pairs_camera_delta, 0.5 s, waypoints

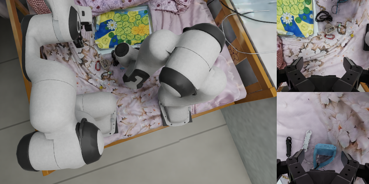R -15 -130 1177, 18 17 97, -25 96 -12, 78. L -270 -261 927, -2 17 99, 12 98 -16, 85. Camera 1214, 0 -16 -99

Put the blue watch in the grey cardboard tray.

R: position x=-4 y=+4 z=+6 rotation rx=-1.7 ry=-0.6 rz=+0.6 grip=+1
